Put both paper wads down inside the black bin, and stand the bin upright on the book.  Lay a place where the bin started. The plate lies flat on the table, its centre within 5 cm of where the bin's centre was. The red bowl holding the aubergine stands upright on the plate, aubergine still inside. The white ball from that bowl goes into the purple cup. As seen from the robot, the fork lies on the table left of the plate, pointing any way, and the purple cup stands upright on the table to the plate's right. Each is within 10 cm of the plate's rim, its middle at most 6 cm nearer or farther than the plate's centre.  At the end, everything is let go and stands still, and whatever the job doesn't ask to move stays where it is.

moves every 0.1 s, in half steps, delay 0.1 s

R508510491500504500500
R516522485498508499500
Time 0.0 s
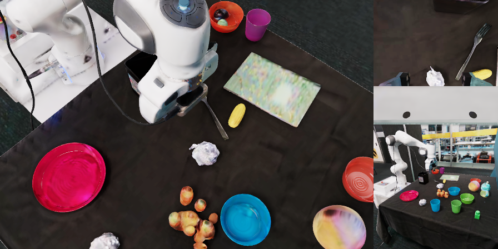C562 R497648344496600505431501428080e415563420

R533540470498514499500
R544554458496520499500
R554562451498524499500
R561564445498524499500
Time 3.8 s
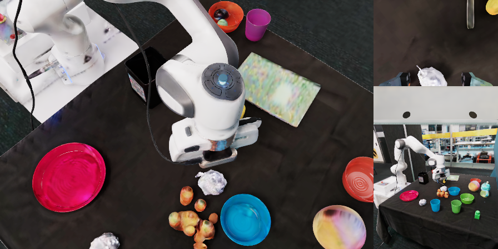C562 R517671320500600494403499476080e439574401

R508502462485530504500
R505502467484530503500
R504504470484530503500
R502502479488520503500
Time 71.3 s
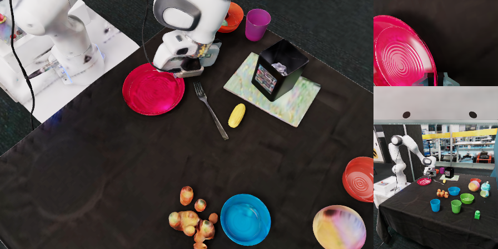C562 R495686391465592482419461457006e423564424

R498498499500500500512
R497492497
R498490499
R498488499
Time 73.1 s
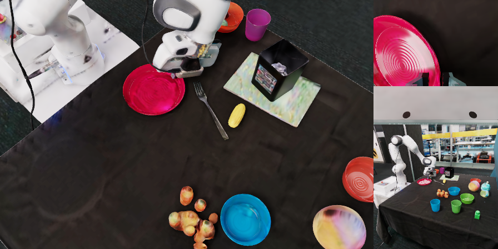C562 R495686391465592482419461457020e422564424

R546442480504500493516
R558446462508502485508
R564458448513504482500
R563476436517504480500
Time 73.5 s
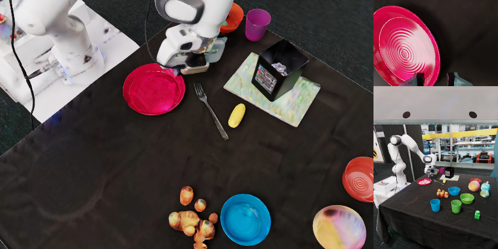C562 R500679388469593481417464457035e420563424

R564490427517504479500
R567504422517504479500
R571516421517504479500
R575522420515504481500
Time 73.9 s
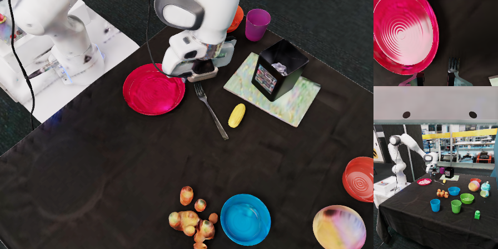C562 R506674379478597487414475456035e421564422

R571526423513502482500
R563526438513502486500
R555528446513502486500
R551528454510502485500
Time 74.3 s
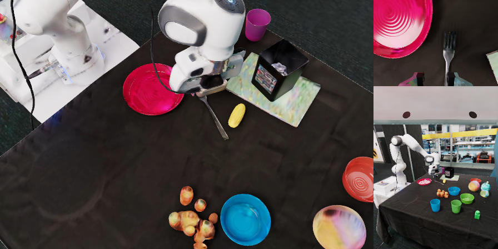C562 R512675369485599491412483456035e426565418

R548528457510502485500
R543528461509502487500
R538526466509502487500
R533522472507502490500
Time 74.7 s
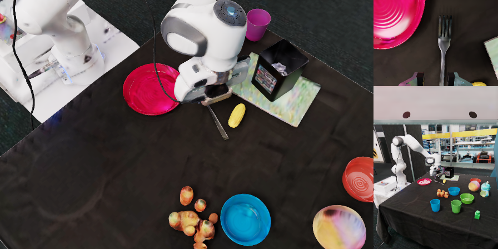C562 R516677365491599495411489456035e430566416

R529524477507502490500
R527526478507504488500
R527530478508504485500
R525532478508504485500
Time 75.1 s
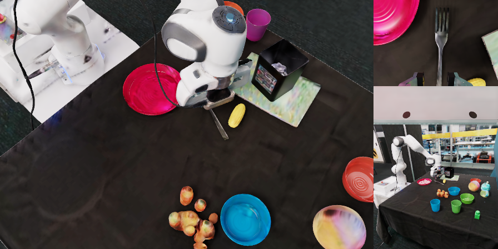C562 R518678363494600497410493456035e431567415

R521530479507502490500
R518526482506502492500
R517520487504502493500
R517516487504502493500
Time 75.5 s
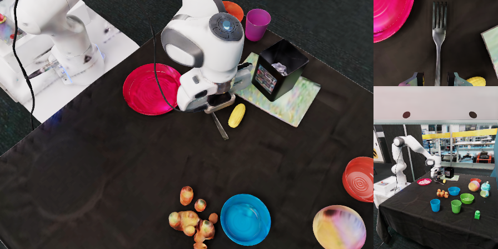C562 R519680362497600499410497456035e432567414

R515514487503502495500
R515516487503502495500
R513514488
R512512492
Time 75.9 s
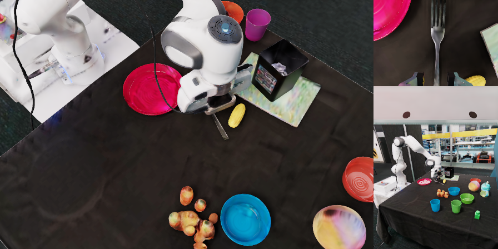C562 R519681361499600500410499457035e433568413

R509506495
R506502500
R503498503
R501496504
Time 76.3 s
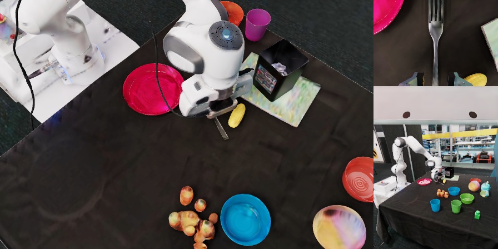C562 R521683360500600500410500457035e435569412

R499496502
R497496503
R496498501
R496498501
R496498501
R497498503
R497498503
R495510504
R495522504
R495536504
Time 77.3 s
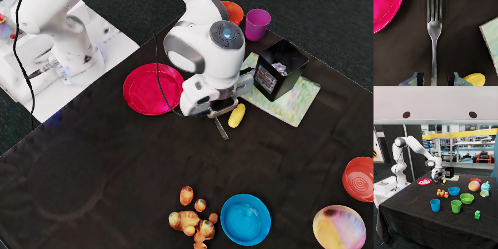C562 R521683360500600500410500457035e435569412

R497546503
R498550501
R500546500
R502540499
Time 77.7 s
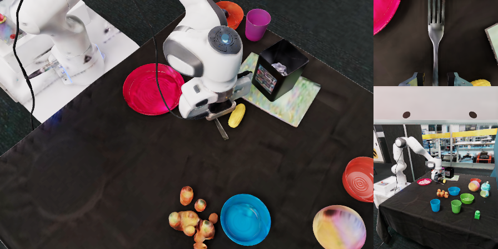C562 R520687361499600501410500457035e437570411

R502534499
R502524499499498498495
R502518499499498498495
R500512500499498498492
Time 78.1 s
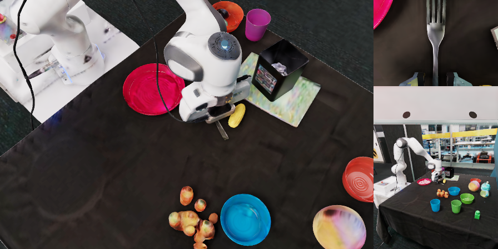C562 R520691361499600501410499457032e439571410

R500510500499500498492
R500508500499500498492
R500508500499500498492
R500508500500500500492
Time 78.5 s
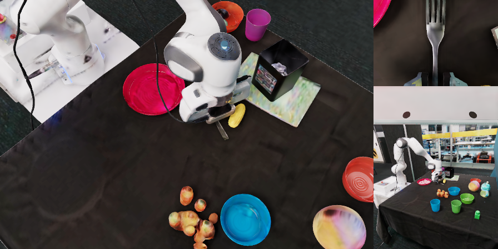C562 R520691361500600500410500457021e439571409

R500506500500500500492
R500504500500500500493
R500502500500500500494
R498502501500500500495
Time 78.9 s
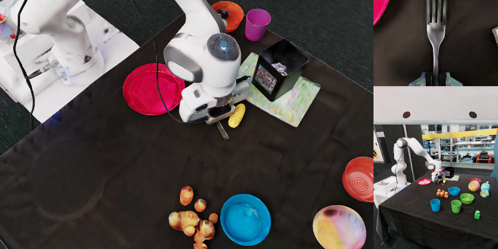C562 R520692361500600500410500457011e439571409

R498502501500500500495
R498502501500500500495
R498488501500500500506
R498474501
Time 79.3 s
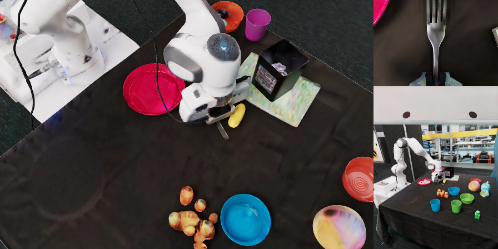C562 R520692361500600500410500457011e439571409

R498446501
R498420501
R498410501
R496408501
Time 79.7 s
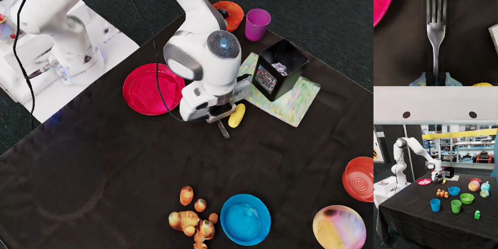C562 R521688361501600500410501457011e438570410

R494430502
R492454502
R492470502
R494480502
